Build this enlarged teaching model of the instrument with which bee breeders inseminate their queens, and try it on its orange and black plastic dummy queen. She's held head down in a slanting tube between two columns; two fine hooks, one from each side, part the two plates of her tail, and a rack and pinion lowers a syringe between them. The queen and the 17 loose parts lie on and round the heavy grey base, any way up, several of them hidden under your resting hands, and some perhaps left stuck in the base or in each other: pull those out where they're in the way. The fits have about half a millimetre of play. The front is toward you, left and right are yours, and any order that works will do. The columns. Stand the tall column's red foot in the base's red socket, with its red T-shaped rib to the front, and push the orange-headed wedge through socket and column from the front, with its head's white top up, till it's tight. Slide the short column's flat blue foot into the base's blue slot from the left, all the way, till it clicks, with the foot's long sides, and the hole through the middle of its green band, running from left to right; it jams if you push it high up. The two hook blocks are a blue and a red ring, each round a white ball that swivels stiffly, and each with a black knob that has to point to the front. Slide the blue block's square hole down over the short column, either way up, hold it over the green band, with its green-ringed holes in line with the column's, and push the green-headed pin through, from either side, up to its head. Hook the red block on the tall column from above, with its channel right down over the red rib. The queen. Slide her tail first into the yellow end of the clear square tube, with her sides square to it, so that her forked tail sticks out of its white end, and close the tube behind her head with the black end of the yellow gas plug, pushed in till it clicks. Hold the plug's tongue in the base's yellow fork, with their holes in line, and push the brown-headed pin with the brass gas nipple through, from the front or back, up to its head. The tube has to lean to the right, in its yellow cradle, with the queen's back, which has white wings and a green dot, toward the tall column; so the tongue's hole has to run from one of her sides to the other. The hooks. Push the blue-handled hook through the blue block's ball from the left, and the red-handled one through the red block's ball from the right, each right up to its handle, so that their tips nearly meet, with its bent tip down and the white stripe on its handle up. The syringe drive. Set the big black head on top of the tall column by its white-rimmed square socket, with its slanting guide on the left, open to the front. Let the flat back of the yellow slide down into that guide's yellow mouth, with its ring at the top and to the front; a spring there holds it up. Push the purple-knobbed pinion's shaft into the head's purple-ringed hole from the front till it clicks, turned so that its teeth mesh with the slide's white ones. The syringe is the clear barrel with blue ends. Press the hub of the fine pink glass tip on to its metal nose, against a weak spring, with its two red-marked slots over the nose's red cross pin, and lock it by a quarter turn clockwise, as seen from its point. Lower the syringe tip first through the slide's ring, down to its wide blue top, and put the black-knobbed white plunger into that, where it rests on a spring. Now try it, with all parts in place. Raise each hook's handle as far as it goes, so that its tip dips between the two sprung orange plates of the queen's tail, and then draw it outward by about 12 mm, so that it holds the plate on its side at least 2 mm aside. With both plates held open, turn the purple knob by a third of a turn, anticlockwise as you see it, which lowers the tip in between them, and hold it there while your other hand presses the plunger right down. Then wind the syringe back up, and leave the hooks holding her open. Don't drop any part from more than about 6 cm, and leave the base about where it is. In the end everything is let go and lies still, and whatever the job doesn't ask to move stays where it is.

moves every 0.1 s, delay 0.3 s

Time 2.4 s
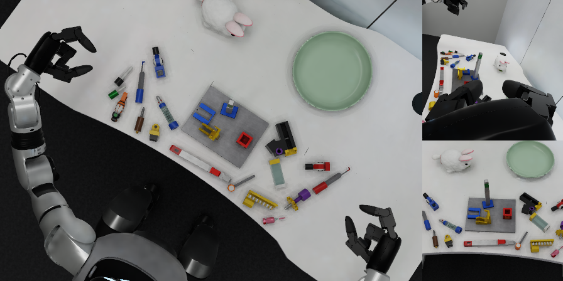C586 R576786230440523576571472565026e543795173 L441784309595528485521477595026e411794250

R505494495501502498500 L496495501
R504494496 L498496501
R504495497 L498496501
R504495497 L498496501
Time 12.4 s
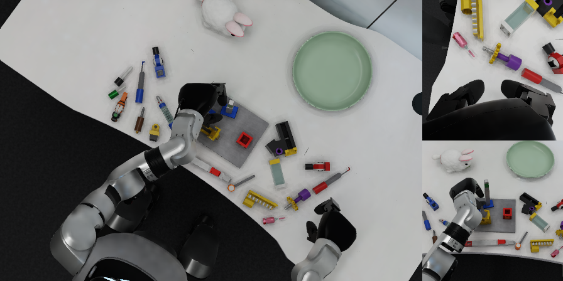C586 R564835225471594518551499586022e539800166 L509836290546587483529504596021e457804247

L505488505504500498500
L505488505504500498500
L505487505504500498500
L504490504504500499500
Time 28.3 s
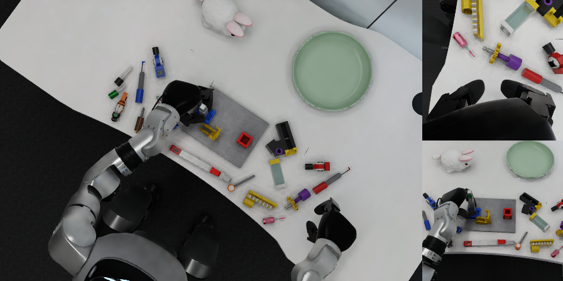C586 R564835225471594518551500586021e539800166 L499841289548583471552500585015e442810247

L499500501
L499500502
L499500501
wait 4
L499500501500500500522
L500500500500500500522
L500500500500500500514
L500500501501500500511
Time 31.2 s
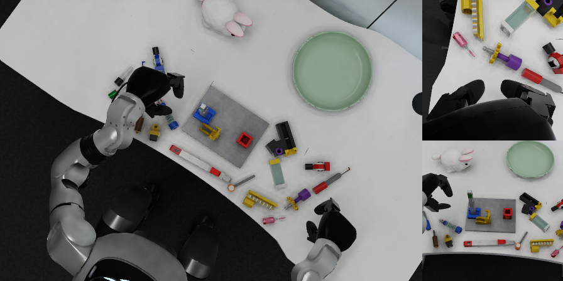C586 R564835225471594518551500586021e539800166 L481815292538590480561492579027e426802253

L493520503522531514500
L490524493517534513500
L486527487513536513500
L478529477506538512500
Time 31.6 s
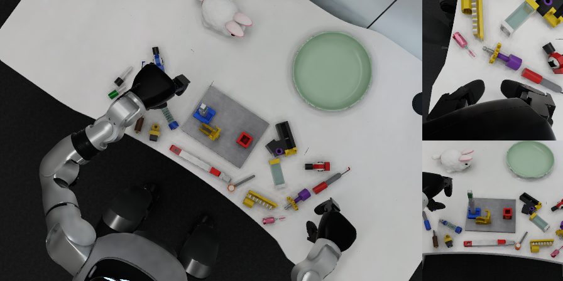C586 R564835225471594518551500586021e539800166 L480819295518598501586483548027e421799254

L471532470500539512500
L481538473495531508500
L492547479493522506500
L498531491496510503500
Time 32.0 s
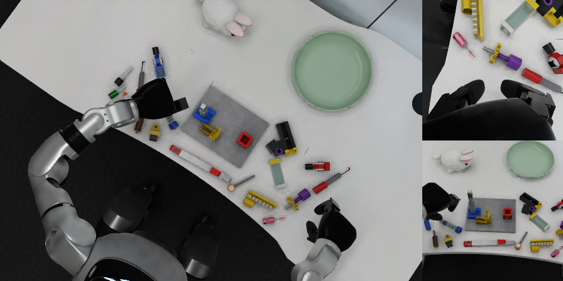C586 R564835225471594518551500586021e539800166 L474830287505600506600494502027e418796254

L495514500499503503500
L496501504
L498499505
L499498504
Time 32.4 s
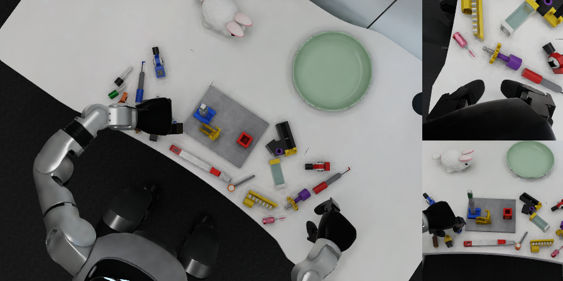C586 R564835225471594518551500586021e539800166 L472842280500600499598500481027e420797255

L499497505
L500497504
L500498503
L500498502
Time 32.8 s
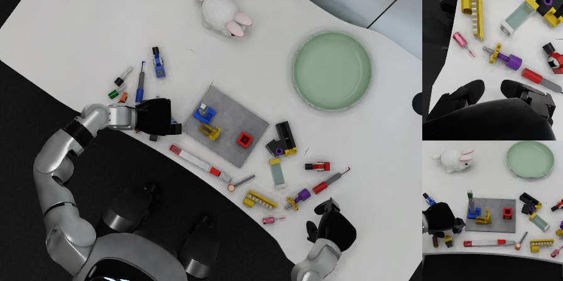C586 R564835225471594518551500586021e539800166 L471842280499600500598501481027e420796255

hold
hold
hold
hold
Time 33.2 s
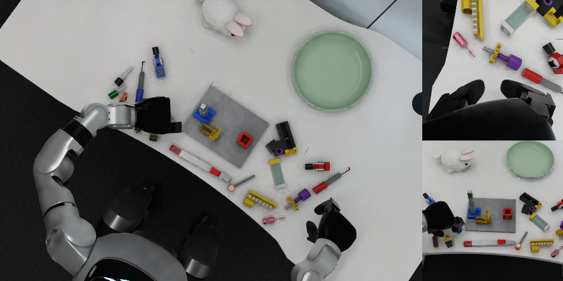C586 R564835225471594518551500586021e539800166 L471841281500600500598500483027e420797254

hold
L497502495500499500508
L493504490500499500508
L492505486500499500507
L493504485500500499506
L497506490500500499505
L500509495500500499505
L501508498500500500505
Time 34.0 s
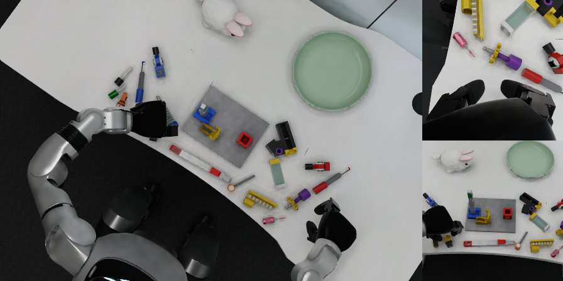C586 R564835225471594518551500586021e539800166 L468843278499600500599500484030e417797253

L498511498500501501505
L498512497500501501505
L498512497
L499511497
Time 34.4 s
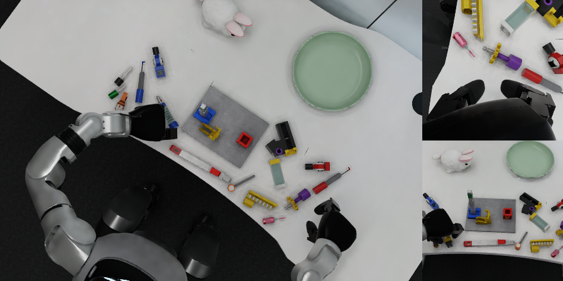C586 R564835225471594518551500586021e539800166 L469844277501600500599499485031e416798251

L499512497
L499513497
L499510497
L498506498
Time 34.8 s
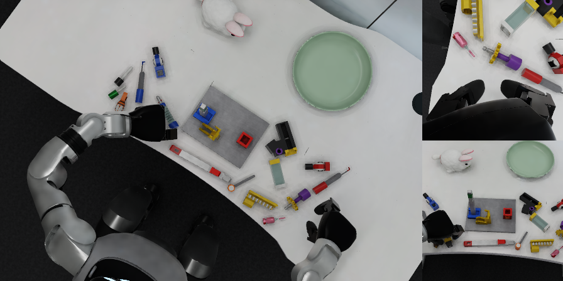C586 R564835225471594518551500586021e539800166 L468847277501600500599499485031e417799251

L499504498
L499503497
L499503497
L500503497
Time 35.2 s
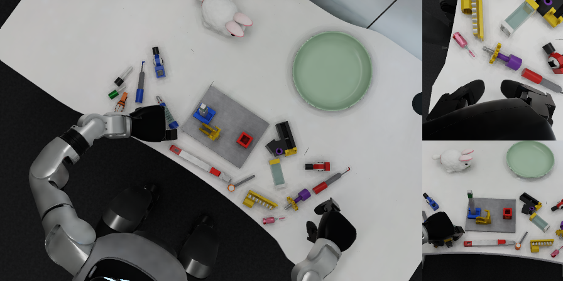C586 R564835225471594518551500586021e539800166 L468849277501600500599499485031e417800251

L500503497
L500502497
L500501498
hold
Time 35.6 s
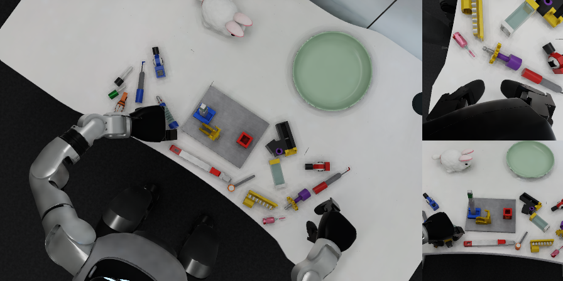C586 R564835225471594518551500586021e539800166 L468849277500600500599500484031e417800251

hold
L500501500500500500467
L500500500500500500467
L500500500500500500479
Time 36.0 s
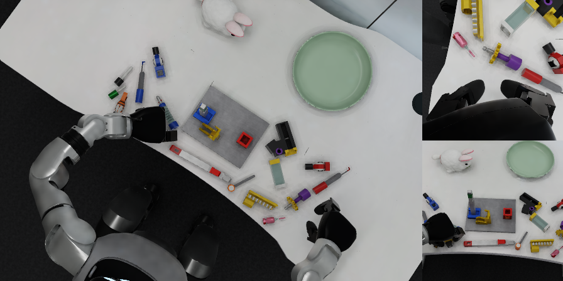C586 R564835225471594518551500586021e539800166 L468849276500600500599500484031e417800251

L500500500500500500481
L500500500500500500481
L500500500500500500481
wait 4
L500492500
L500483500
L497470516502489498490
L493462533505478497490
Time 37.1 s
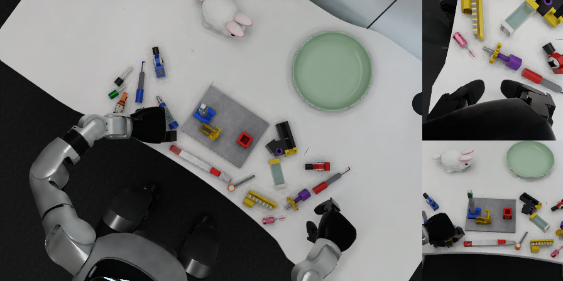C586 R564835225471594518551500586021e539800166 L468849276499600500599501484023e417799251

L486455546505467496490
L481449550504463495490
L474449546501460494490
L471451540498460494490
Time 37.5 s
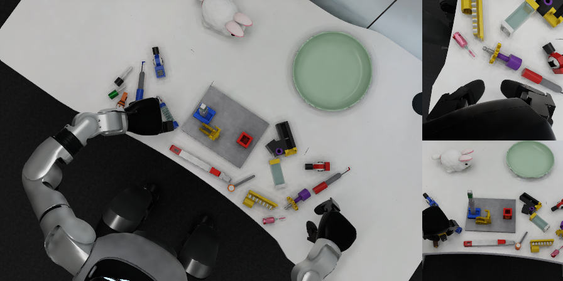C586 R564835225471594518551500586021e539800166 L465839285499600504600501504023e413796251

L466479536496460493490
L463505536495460492490
L453529533496458495490
L446538531498458499490
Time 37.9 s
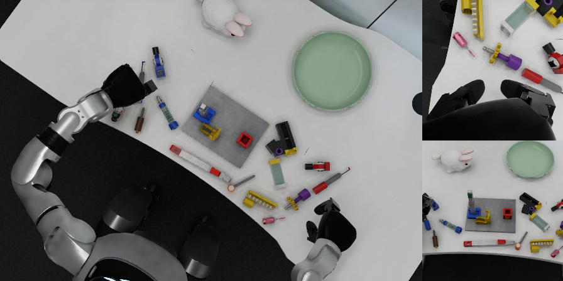C586 R564835225471594518551500586021e539800166 L456825300502600504587496549023e410794250

L440541522499460504490
L437540516500462507490
L456525509501476507490
L476509505502489505490
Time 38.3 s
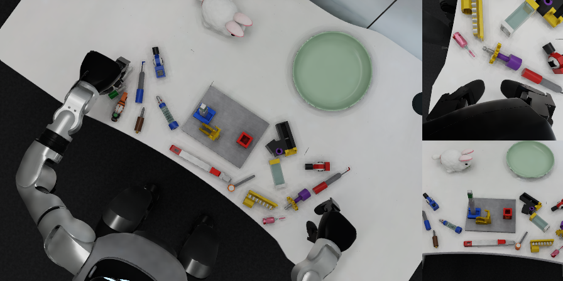C586 R564835225471594518551500586021e539800166 L440838309505600499553498584023e411798248

L490500503502497503490
L496499502
L497498502
L497498502
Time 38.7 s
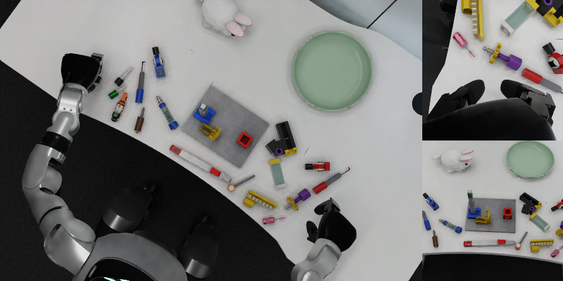C586 R564835225471594518551500586021e539800166 L430845310501600500535500594023e413801247

L498498502
L499499501
hold
hold
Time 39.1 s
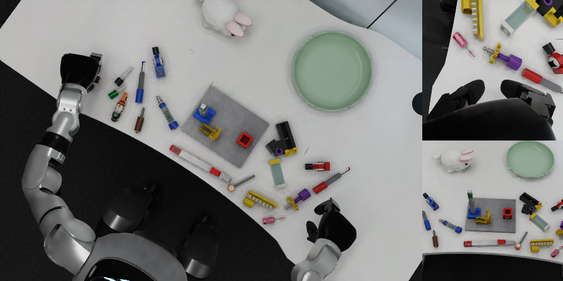C586 R564835225471594518551500586021e539800166 L429845311500600500534500594023e413801247

hold
L499503500499499500490
L499506500499498499490
L499506500
L501507499
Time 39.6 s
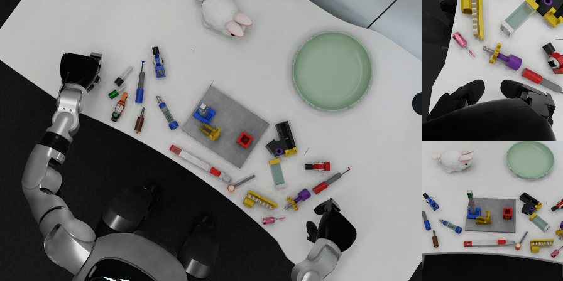C586 R564835225471594518551500586021e539800166 L429845311499600500534500594023e413801247

L502508500
L503507500
L502508499
L502509498
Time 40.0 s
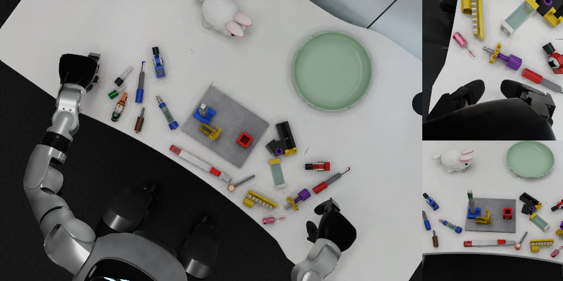C586 R564835225471594518551500586021e539800166 L428847311500600500532500595023e414802247

L502508499
L502504499
L502502499
L503502499
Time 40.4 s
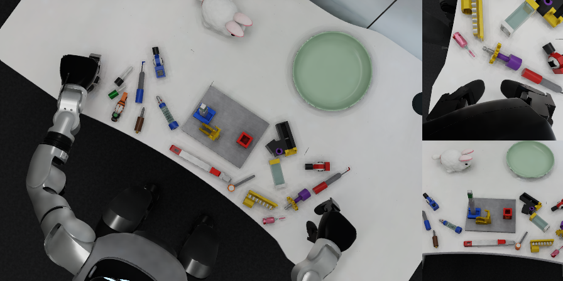C586 R564835225471594518551500586021e539800166 L428849311500600500532500595023e415802248

L503502499
L503502499
L502501499
L502501499
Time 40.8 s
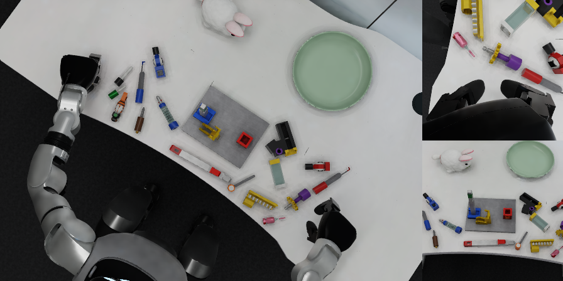C586 R564835225471594518551500586021e539800166 L428849311500600500532500595023e415802248

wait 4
L501501499499500500517
L500501499499500500517
L500501499499500500514
L500500500500500500509
L499500500500500500508
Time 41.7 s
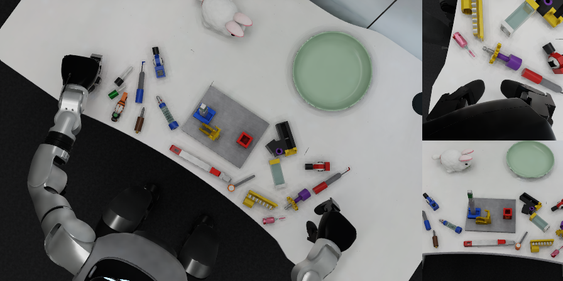C586 R564835225471594518551500586021e539800166 L429849311500600500533500595025e415802248

L499500500500500500507
L499500500500500500506
L498500500500499500506
L499500500500499500506
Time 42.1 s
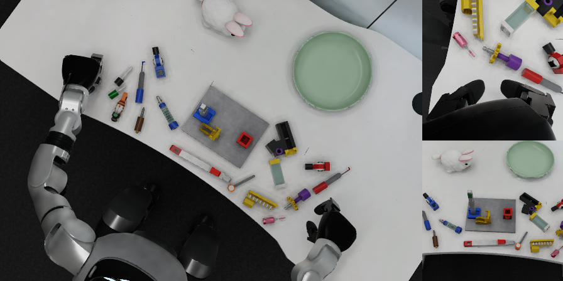C586 R564835225471594518551500586021e539800166 L429849311500600500533500594030e415802248

L499500500500499500506
L499500500500500500506
L499500500500500500505
L499492500500500500505
L499484500500500500505
L502478501501501500505
L504474503502502499505
L512474505505511501505
L521474507509520503505
L529474505511529504505
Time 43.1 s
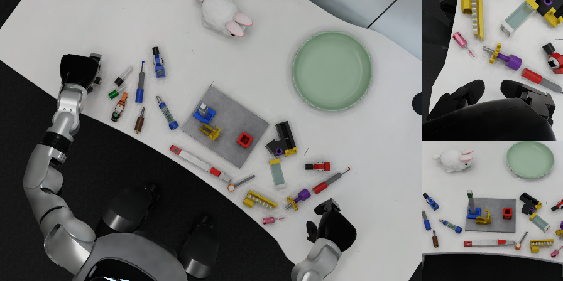C586 R564835225471594518551500586021e539800166 L429844310499600499534501594030e413801247

L535472502512534505505
L536473495511537506505
L536476490510538506500
L533483482507538506500
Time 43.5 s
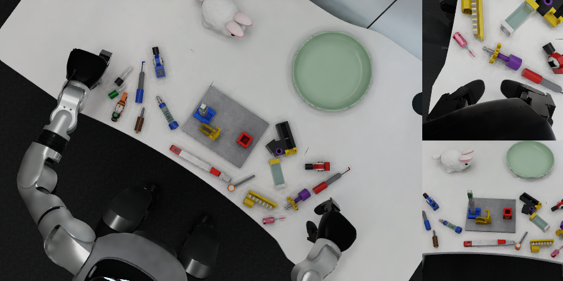C586 R564835225471594518551500586021e539800166 L437836312497600509559494580030e411797248

L530489477505538505500
L525503470502539505500
L521514466499539504500
L512521459494537503500
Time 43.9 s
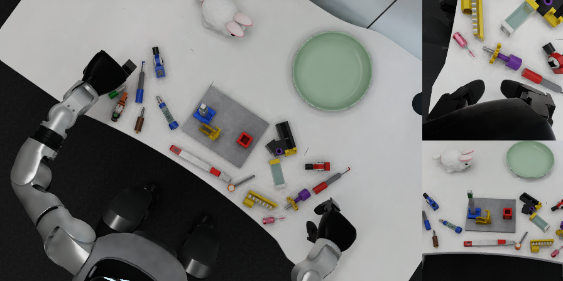C586 R564835225471594518551500586021e539800166 L448831306496598519589494546031e409793250

L504523454490536503500
L497521451486533503500
L492518452484529503500
L493510469489517501500
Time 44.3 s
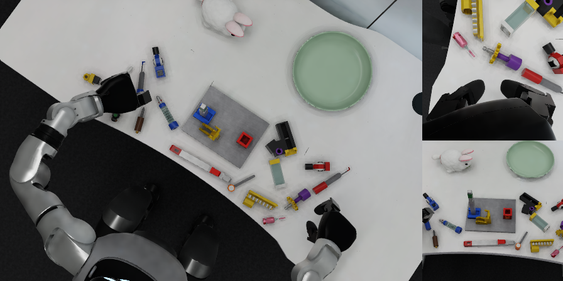C586 R564835225471594518551500586021e539800166 L453838292500599514600500501031e410792251

L496503487495507500500
L499498499
L499497502
L500497502
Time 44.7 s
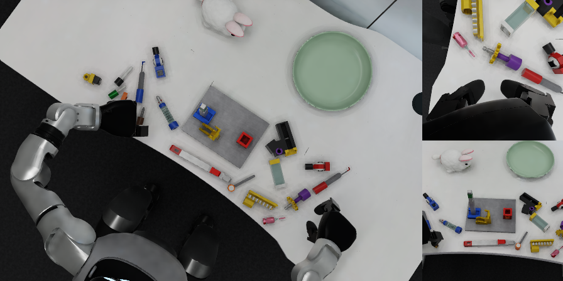C586 R564835225471594518551500586021e539800166 L451843279500600500597500476031e410791251

L500497502
L501497502
L501498502
L502498502
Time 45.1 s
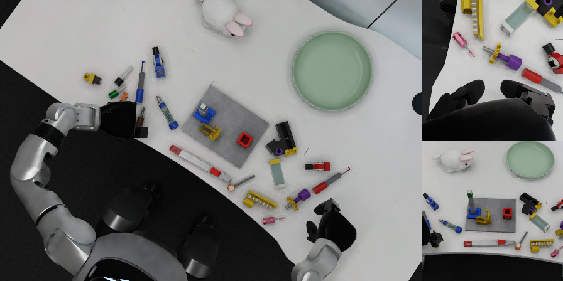C586 R564835225471594518551500586021e539800166 L451843279499600500597501475031e410791251

L501498501
hold
hold
hold
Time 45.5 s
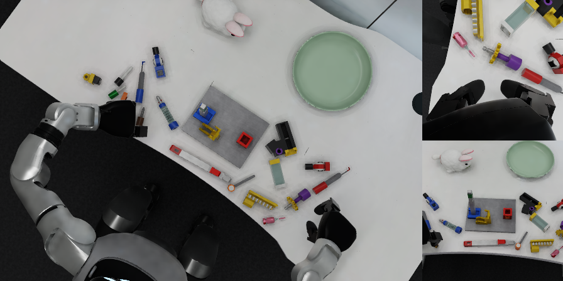C586 R564835225471594518551500586021e539800166 L451842279500600500597500476031e410791251

hold
L507502501500500500490
L514504503500500500490
L519505505500500500494
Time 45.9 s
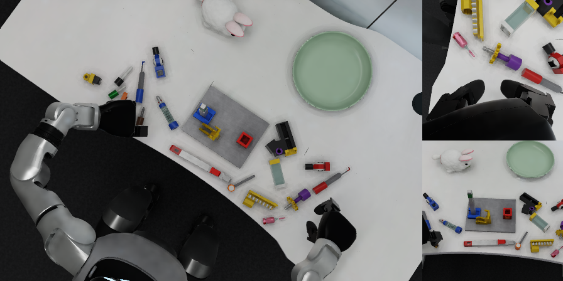C586 R564835225471594518551500586021e539800166 L451842279500600500597500476031e411791252

L517506505
L510505503
L503508502
L500511501
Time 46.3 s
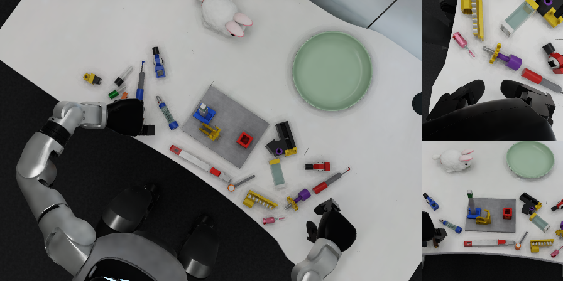C586 R564835225471594518551500586021e539800166 L457843281501600500597499476026e413793253

L500509501
L500509501
L500509500
L500509500
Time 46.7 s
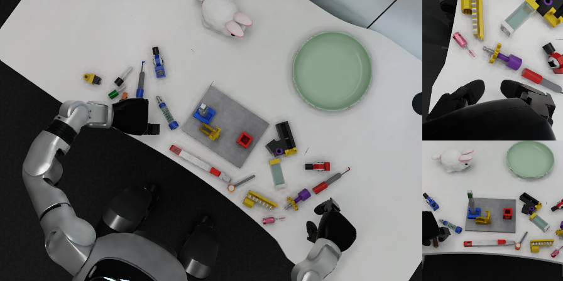C586 R564835225471594518551500586021e539800166 L458845281501600499597499476026e416794253

L500509500
L500509500
L501509500
L500507501
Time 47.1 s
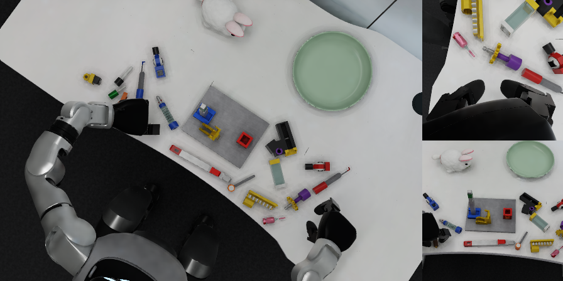C586 R564835225471594518551500586021e539800166 L458848281501600499597499476026e417795254

L500504500
L500502500
L500502500
L500502500
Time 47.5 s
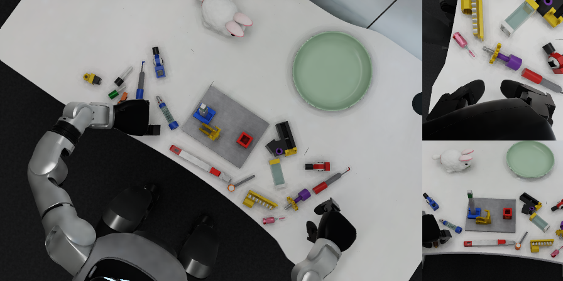C586 R564835225471594518551500586021e539800166 L458850281501600499597499476026e418796254

L500503500
L500502500
L500502500
L500502500
hold
